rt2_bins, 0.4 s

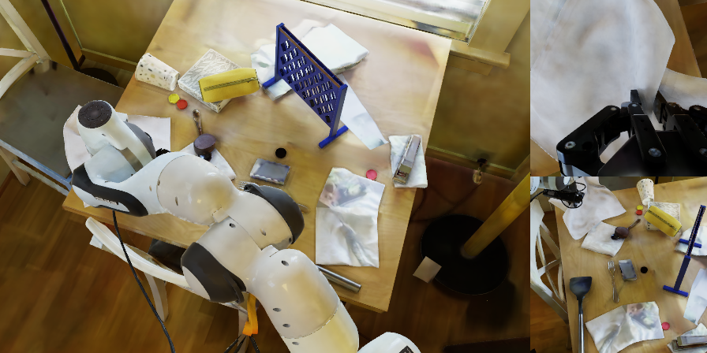R 560 535 96, 9 9 -99, -67 74 1, 17. Camera -84 164 1367, 45 0 -89, 0 -100 0

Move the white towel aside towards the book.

0 128 128 121 128 128 127 254
